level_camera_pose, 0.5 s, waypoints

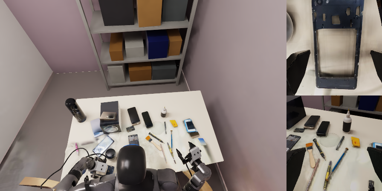R 206 935 290, -46 27 85, 89 3 46, 82. L -299 1100 201, 27 96 -5, -20 0 -98, 80. Camera 1135, -2 82 57, 100 3 0
R551734323454527585589503546082 L425775300527596495480500402080

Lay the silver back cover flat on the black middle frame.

L425772302528596496480501402082
